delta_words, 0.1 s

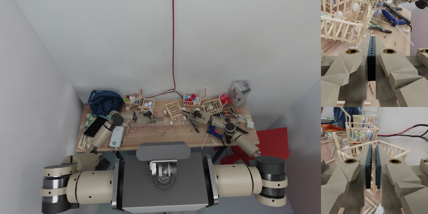R 137 1133 657, -84 24 49, 49 -7 87, 4. L -14 1133 602, 88 45 15, 34 -36 -87, 0. Camera 1267, -1 85 52, 100 2 0

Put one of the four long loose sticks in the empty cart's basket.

R right 0 close 2 L right 3 down 3 near 1 tipaway 1 cw 1 tipleft 1
